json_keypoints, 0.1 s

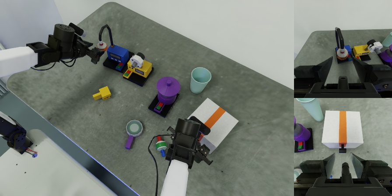R 369 -234 98, 56 -8 -83, -15 -99 0, 47. L 450 285 169, 81 -3 -59, -3 -100 0, 64. Camera 80 -241 821, 40 29 -87, 59 -81 0
{"right": {"points": [301.8, -223.9, 197.3, 373.4, -200.3, 98.1, 363.6, -266.9, 97.9]}, "left": {"points": [353.0, 288.7, 239.7, 448.8, 243.6, 169.4, 451.5, 327.4, 169.3]}}

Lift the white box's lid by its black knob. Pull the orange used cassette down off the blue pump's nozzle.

{"right": {"points": [316.6, -223.6, 178.4, 389.3, -201.6, 79.8, 379.2, -266.6, 79.8]}, "left": {"points": [373.4, 288.7, 227.8, 469.6, 243.9, 157.8, 472.0, 327.8, 157.8]}}
